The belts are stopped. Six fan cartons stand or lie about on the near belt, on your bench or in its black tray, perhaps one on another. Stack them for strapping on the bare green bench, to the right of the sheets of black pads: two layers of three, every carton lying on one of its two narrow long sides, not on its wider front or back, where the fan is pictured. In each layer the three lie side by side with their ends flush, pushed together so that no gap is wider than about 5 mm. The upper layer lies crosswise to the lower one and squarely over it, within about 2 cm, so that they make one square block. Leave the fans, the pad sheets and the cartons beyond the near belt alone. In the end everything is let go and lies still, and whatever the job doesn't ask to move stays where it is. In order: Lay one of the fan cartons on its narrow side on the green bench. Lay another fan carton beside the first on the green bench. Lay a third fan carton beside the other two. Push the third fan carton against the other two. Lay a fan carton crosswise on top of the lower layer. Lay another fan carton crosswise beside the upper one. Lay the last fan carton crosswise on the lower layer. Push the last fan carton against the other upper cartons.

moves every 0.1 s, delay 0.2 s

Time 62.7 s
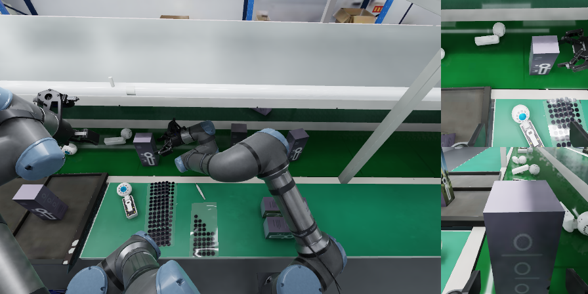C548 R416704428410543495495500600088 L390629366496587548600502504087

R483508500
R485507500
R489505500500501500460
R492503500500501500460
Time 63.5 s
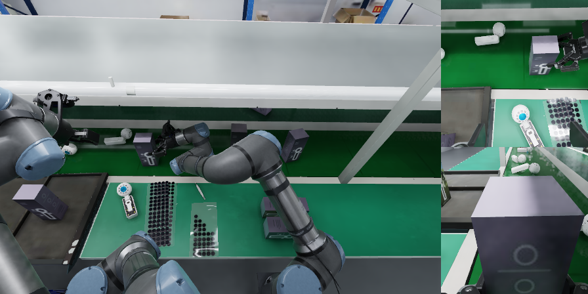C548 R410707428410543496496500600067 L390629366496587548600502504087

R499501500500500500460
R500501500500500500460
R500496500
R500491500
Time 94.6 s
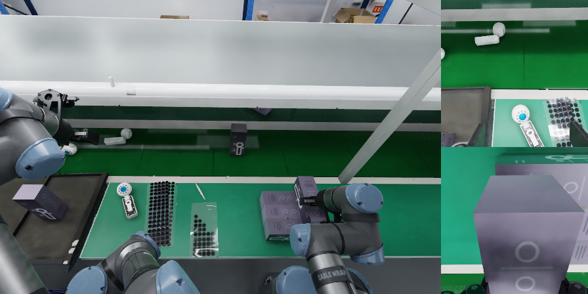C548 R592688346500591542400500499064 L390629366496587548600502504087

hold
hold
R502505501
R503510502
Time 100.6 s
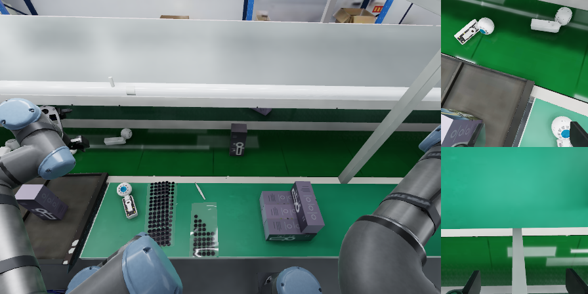C548 R668638342500591542400500499088 L362652373473589536590511542087

L442575492507457514500
L449571485509457515500
L458565478512458516500
L466558472513459517500
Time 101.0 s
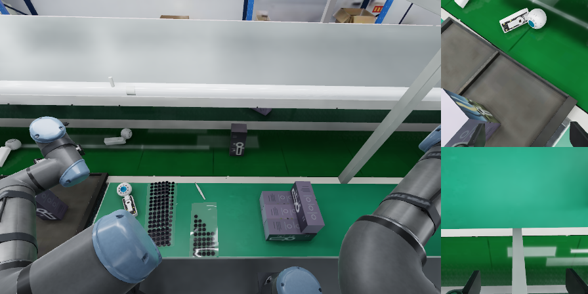C548 R668638342500591542400500499088 L346671373453585525569518571087

L474551467515461517500
L481543463516464517500
L487536461516467517500
L492528461516470516500
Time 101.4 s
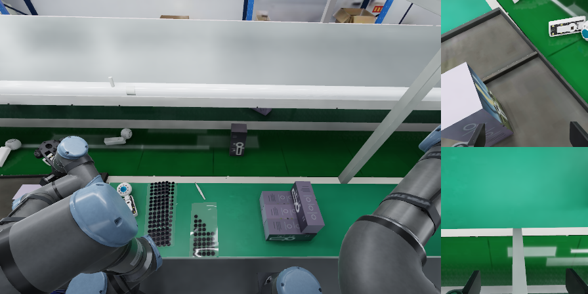C548 R668638342500591542400500499088 L336686367435575513538517591087

L496522462515474515500
L499516466513478513500
L501511471511483511500
L502508479508488508500
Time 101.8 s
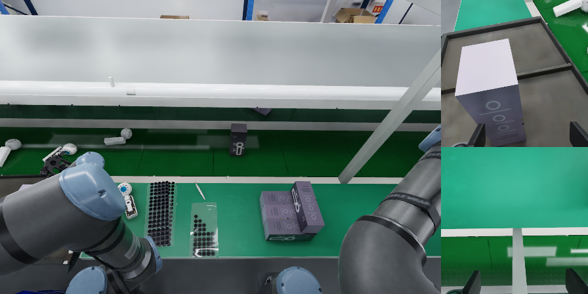C548 R668638342500591542400500499088 L334693358423564504511508599087

L501505486505493505500
L501503492503496503500
L501502496
L501501498
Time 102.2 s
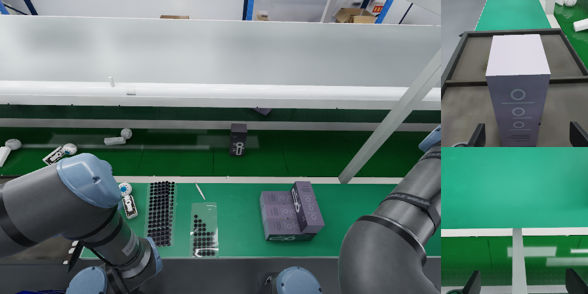C548 R668638342500591542400500499088 L334695352419558499500501600087

hold
hold
hold
hold
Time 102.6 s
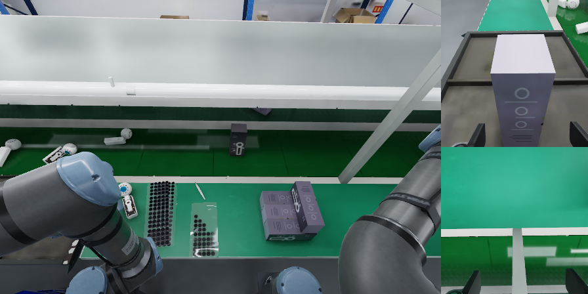C548 R668638342500591542400500499088 L334696352418557499498500600087

L495503499
L490505498
L485508497500501500500
L482510497
L481511497
L480512498
L480512499
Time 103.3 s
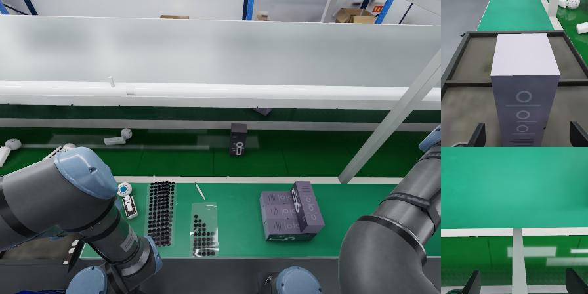C548 R668638342500591542400500499088 L332697351418557499499500600087

L480513499
L480513500
L480513500
L482512500
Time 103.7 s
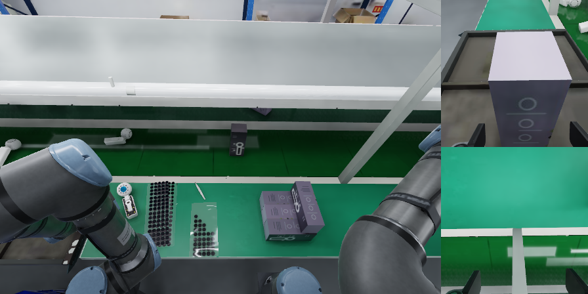C548 R668638342500591542400500499088 L327700351418557499499500600087

L484510500
L487508501500501500460
L490505501500501500460
L493503501500501500460
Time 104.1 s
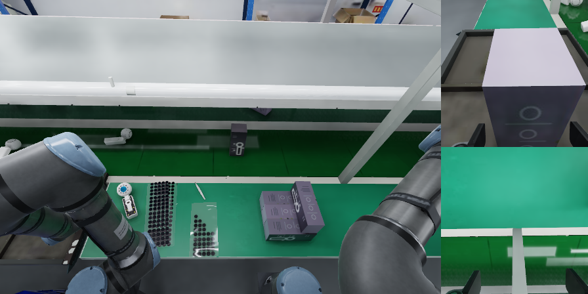C548 R668638342500591542400500499088 L323703351418557499499500600087

L496502500
L497501500500500500460
L498501500500500499460
L499501500499500499460
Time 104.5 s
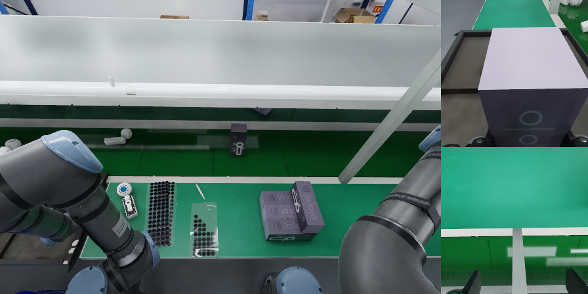C548 R668638342500591542400500499088 L321704351418557500500500600063

L499502500499500499460
L499497500
L499492500
L499480500
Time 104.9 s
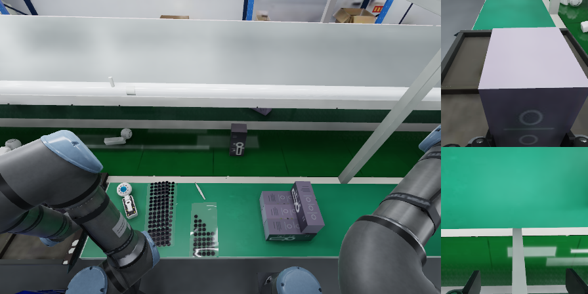C548 R668638342500591542400500499088 L321704351418557500500500600063

L499468500
L499451500
L499438500
L499445500
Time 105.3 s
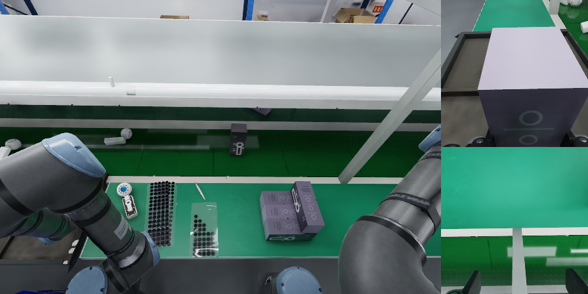C548 R668638342500591542400500499088 L321700351418558500500501600063

L499456500
L500471499
L500483499
L499491500
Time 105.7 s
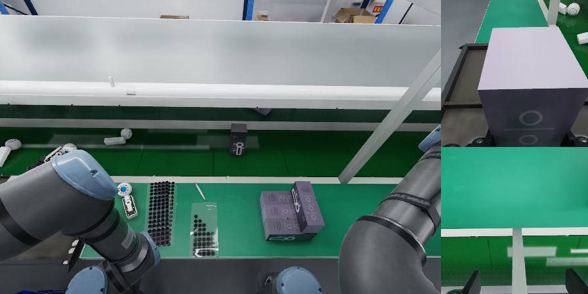C548 R668638342500591542400500499088 L321688351418558500500501600063

L499495500
L499497500
L499497500
L499498500
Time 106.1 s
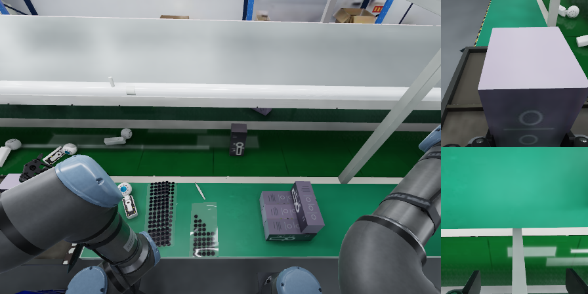C548 R668638342500591542400500499088 L321685351418558500500501600063

L499498500
L501498503500501500490
L507498511497505500490
L516498525492512499490
L529499541486520499490
L543499556480529499490
L558500569475537499490
L575500579470544500490
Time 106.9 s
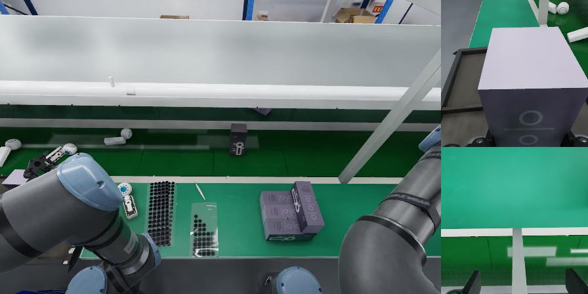C548 R668638342500591542400500499088 L324685356419558503508506599063

L591500585466551502490
L608500587462556504490
L588500567471545504490
L599500564469548506490
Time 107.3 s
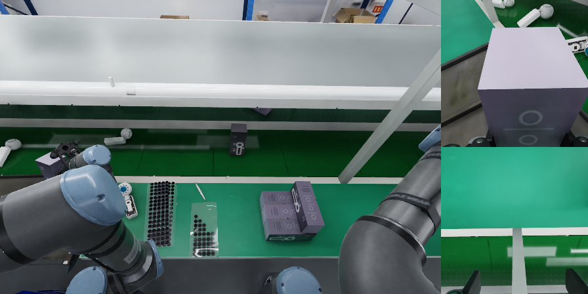C548 R668638342500591542400500499088 L341685374423561517541528587063

L611499560468551508490
L591499546475541507490
L606499544472546509490
L619498539471550511490
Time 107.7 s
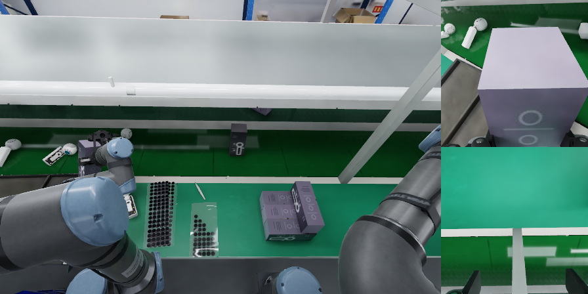C548 R668638342500591542400500499088 L364685391430565530569550553063

L635498535469555514490
L609498525475545512490
L614498518476546513490
L614498510477546514490
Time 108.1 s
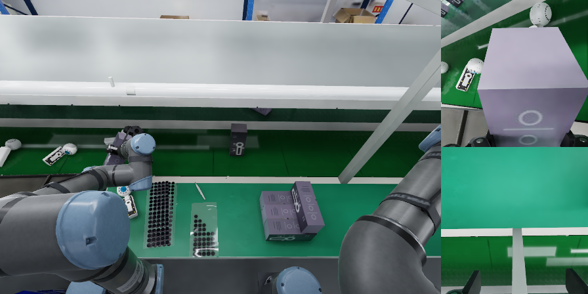C548 R668638342500591542400500499088 L391685401439568541577564509063

L618497504477547516490
L616497499478546516490
L606497494481542515490
L588497492484535513490
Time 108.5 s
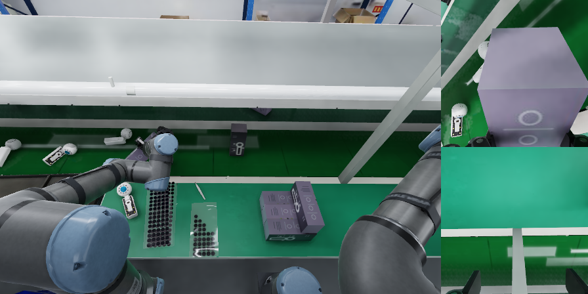C548 R668638342500591542400500499088 L419685405449571549564569467063

L565498492489526510490
L542498494493517506490
L524499496496510504490
L512499498498505502490
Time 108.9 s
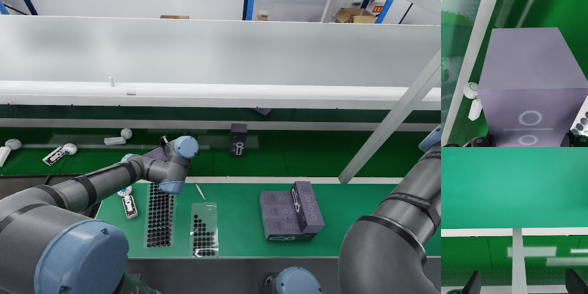C548 R668638342500591542400500499088 L441684404456573553543569441063

L506499499499503501490
L503499500
hold
hold
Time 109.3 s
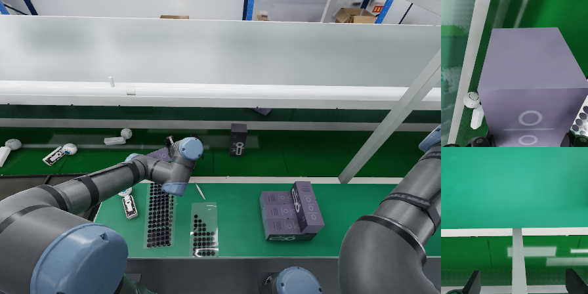C548 R668638342500591542400500499088 L445684403458573554537568437063

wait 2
L504499501499501500490
L516499502498506502490
L534499501495513505490
L557500500491522509490
